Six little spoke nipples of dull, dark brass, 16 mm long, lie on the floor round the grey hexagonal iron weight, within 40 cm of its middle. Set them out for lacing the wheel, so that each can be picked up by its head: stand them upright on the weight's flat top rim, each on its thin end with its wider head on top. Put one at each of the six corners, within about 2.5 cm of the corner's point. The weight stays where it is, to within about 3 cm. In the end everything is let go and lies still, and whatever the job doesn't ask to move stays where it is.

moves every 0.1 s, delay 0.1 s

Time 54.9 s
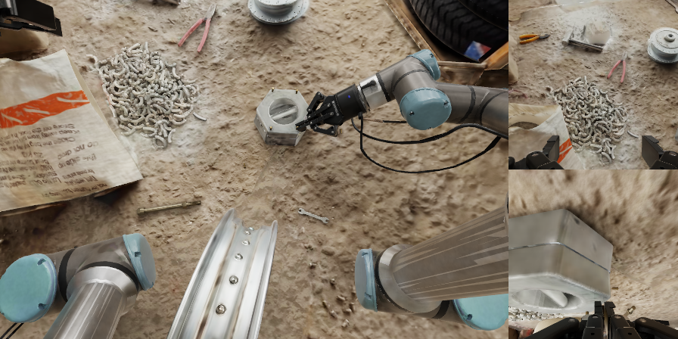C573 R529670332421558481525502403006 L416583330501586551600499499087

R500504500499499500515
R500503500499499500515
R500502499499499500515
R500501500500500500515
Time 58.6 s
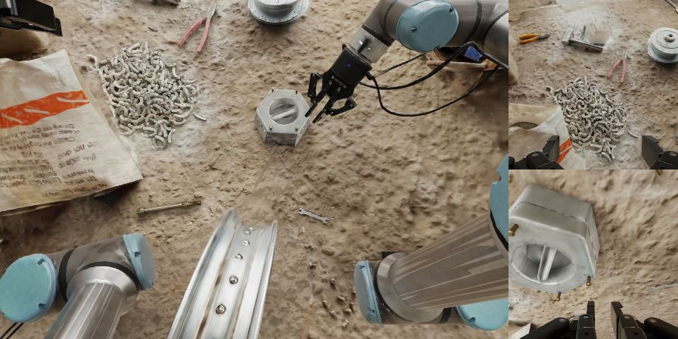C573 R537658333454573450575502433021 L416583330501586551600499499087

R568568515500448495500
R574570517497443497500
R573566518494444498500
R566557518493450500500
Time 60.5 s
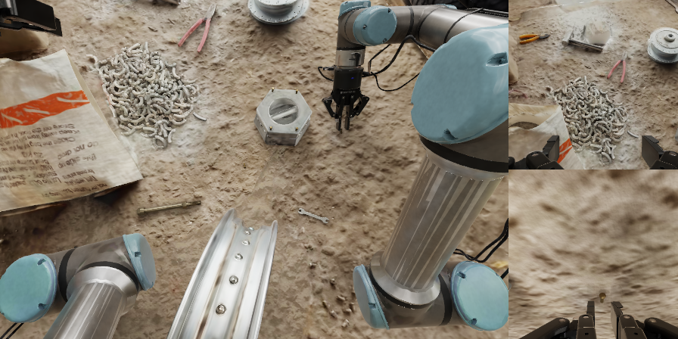C573 R567689340507571430600498508021 L416583330501586551600499499087

R500508499
R500506499
R500505499
R500504499500501500480
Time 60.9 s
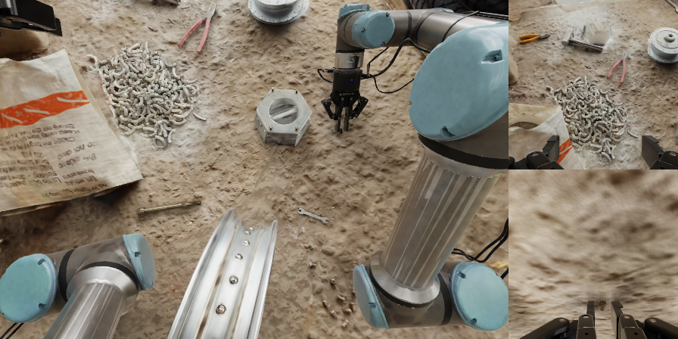C573 R567691340507571430600498508021 L416583330501586551600499499087

R500503499500501500480
R500502499499500500480
hold
R501501499499500500490
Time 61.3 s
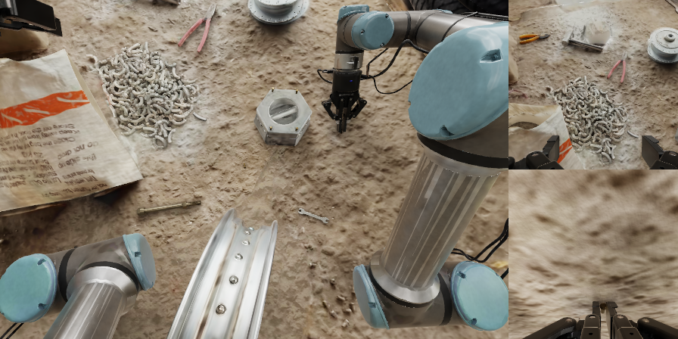C573 R567691340506571430600498507008 L416583330501586551600499499087

R501501499500500500495
R501501499500500500495
R501501499500500500495
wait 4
R501495499
R501489499
R501483499
R500482499
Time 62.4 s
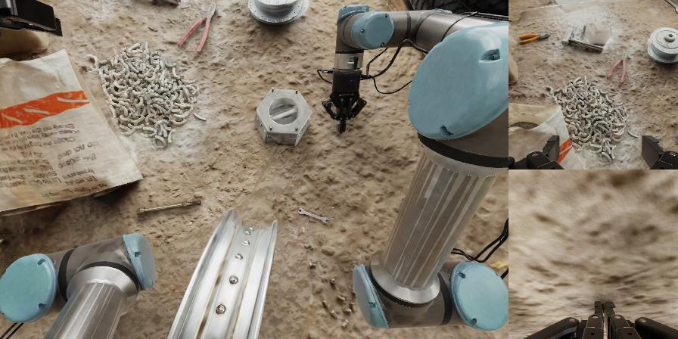C573 R567690340507570429600498508006 L416583330501586551600499499087

R499480501505497505495
R498480501509493511495
R496479501513490516495
R495478501516487520495
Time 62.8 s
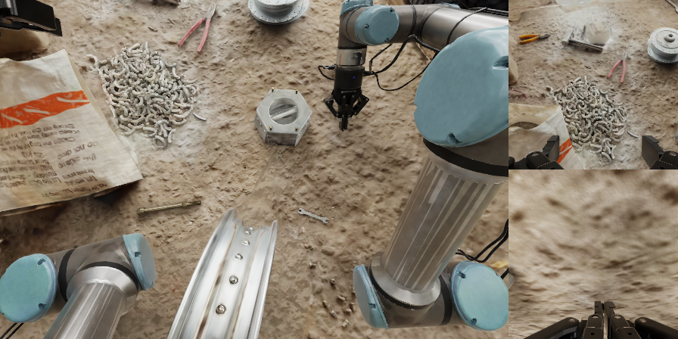C573 R567686340506573432599502510006 L416583330501586551600499499087

R493478502517485521495
R491478502518485522495
R490479502518484523495
R488479502518484523495
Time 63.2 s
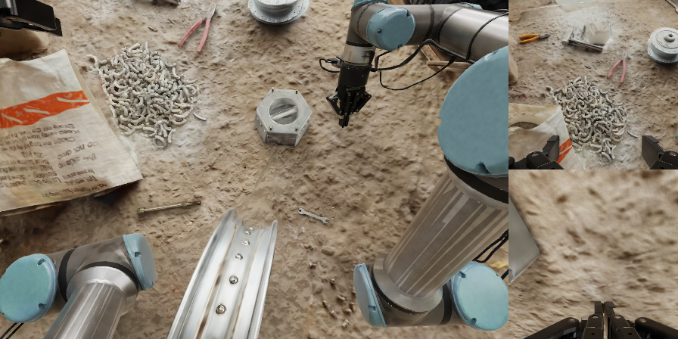C573 R565681341500582443596516523006 L416583330501586551600499499087

R488479502518484523495
R487479502518484523495
R487479502519484523495
R487480502519484523495
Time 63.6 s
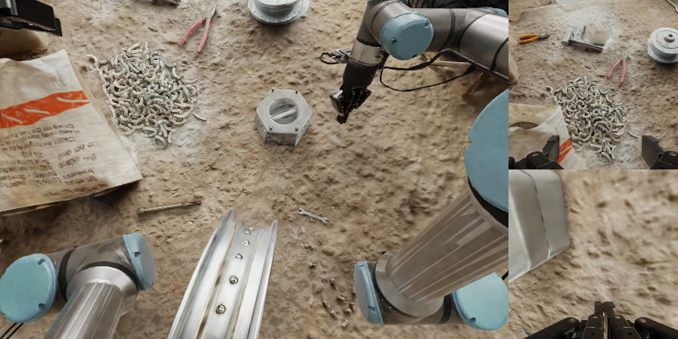C573 R562677341490589455587530539006 L416583330501586551600499499087

R487480502519484523495
R487479502519484523495
R487479502518484523495
R487479502518484523495
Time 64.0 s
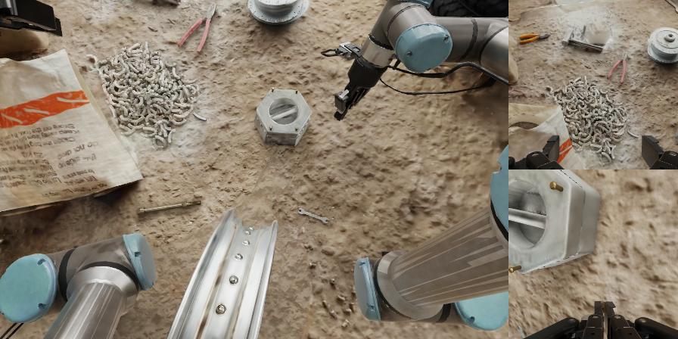C573 R559672342478592467574538555006 L416583330501586551600499499087

R486479501518484523495
R486479501519484523495
R486479501519484523495
R487479502519484523495
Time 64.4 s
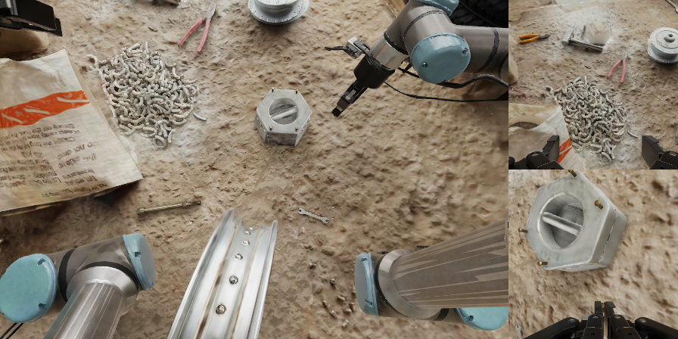C573 R555666342462590478556541572006 L416583330501586551600499499087

R490483501514488518495
R494488501510492512495
R497493500506495507495
R498496500503498503495
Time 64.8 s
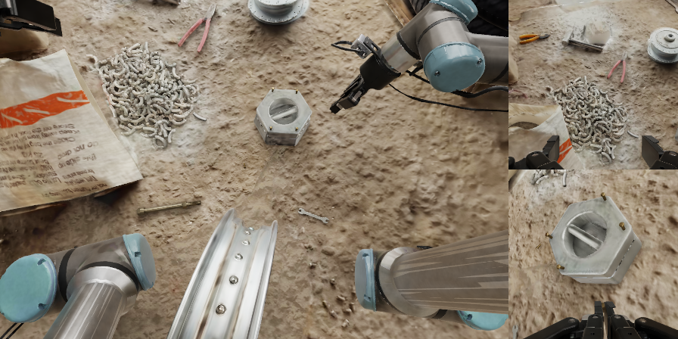C573 R553663343452586483543540581006 L416583330501586551600499499087

R499498500
hold
hold
hold
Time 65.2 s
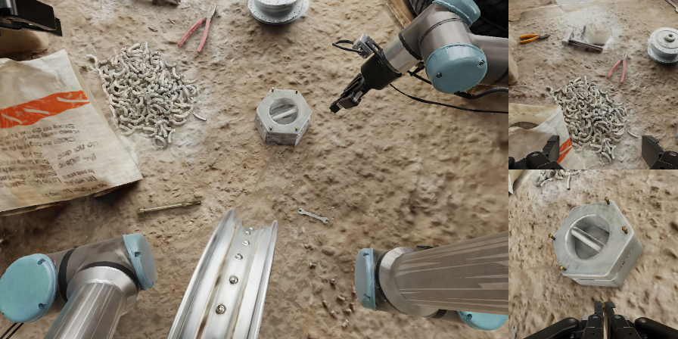C573 R553662343451586484541539582006 L416583330501586551600499499087

R495500502502499501495
R482503508506496503495
R461506516513492507495
R437508522519487511495
R415509523525482514495
R398506519530478517495
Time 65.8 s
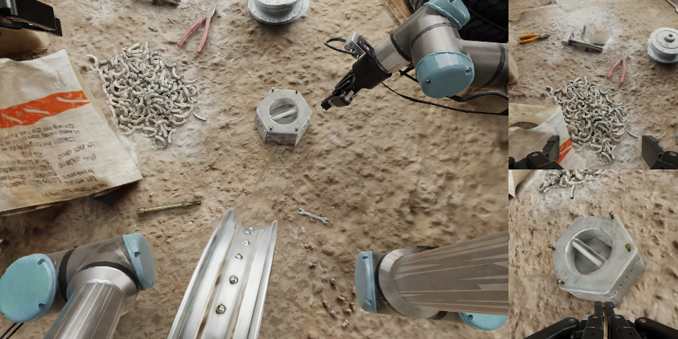C573 R542664347447584490533531589006 L416583330501586551600499499087

R390502511531476519495
R391498502530476519495
R402495494527478518495
R424495490520483514495
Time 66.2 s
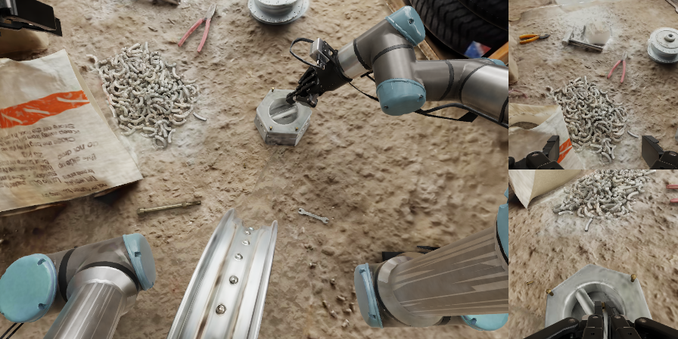C573 R520664350437578499514513598006 L416583330501586551600499499087

R449497491514488510495
R470498493508493506495
R485500496504496503495
R493501497
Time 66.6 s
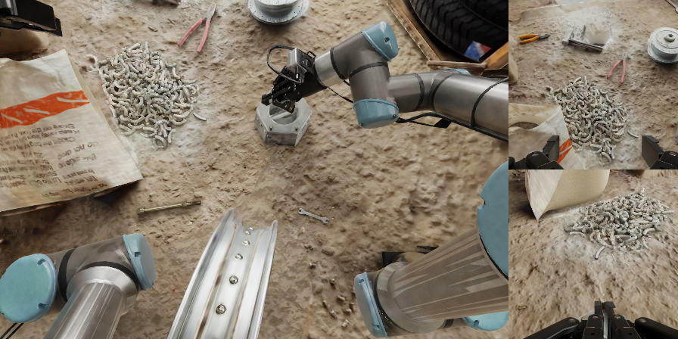C573 R505663348429571502502499600006 L416583330501586551600499499087

R497501498
R498501499
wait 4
R500507500
R500513500
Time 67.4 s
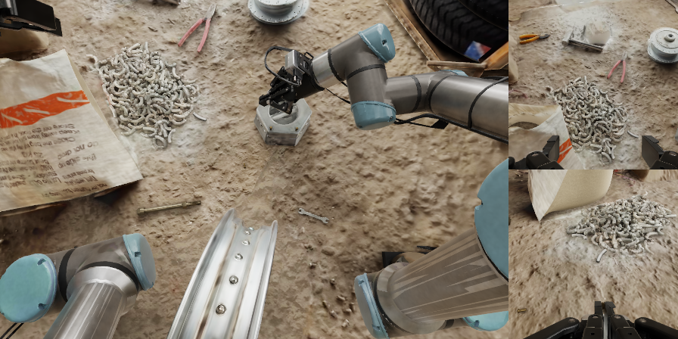C573 R504663348429571502501499600006 L416583330501586551600499499087

R500518500
R500522500
R500518499
R500515499
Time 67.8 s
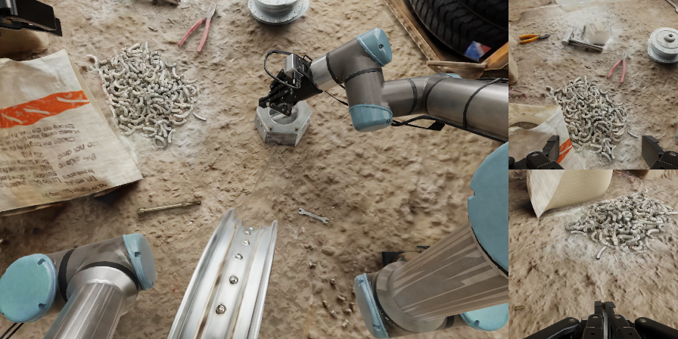C573 R504667348429571502501498600006 L416583330501586551600499499087

R500512499
R500509499
R500508500
R500506500
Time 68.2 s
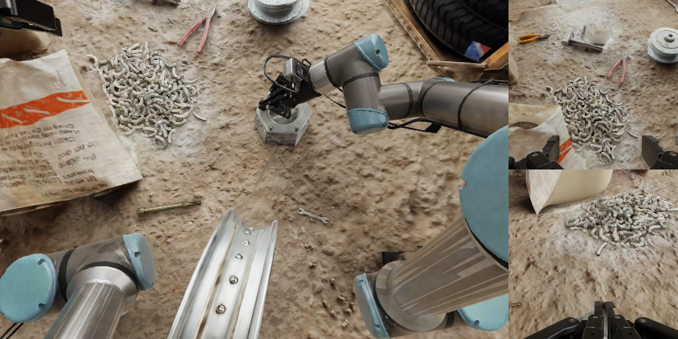C573 R504670348429571502501498600006 L416583330501586551600499499087

R500505500
R500504499500500500515
R500503499500500500515
R500502499500500500515
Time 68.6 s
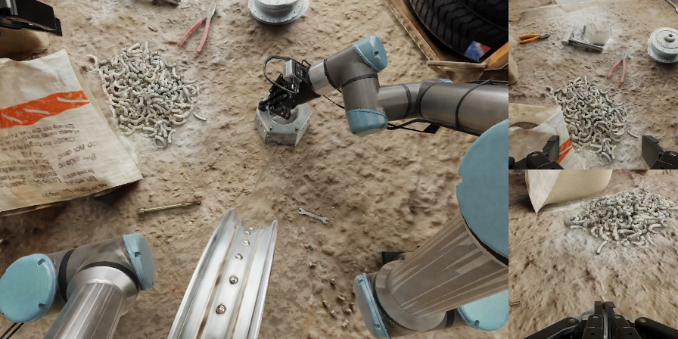C573 R504671348429571502501498600006 L416583330501586551600499499087

R501501499500500500515
R501501499500500500508
hold
hold
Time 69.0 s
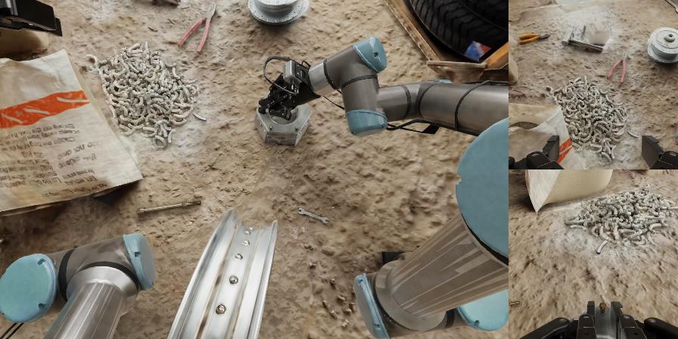C573 R504671348429571502501498600021 L416583330501586551600499499087

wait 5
R500493501
R500487500
R500481500
R499478501
R499480501498503498500
R499483501496506496500
